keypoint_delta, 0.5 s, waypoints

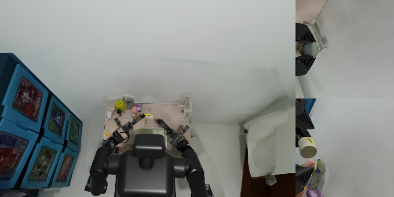R 107 1191 443, -67 -2 74, 30 91 29, 81. L -18 1191 475, 76 4 65, 28 -92 -26, 26. Camera 1464, 2 88 47, 100 -2 0

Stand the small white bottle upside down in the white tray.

R490517504519459494475478492 L507514506487484507510437493
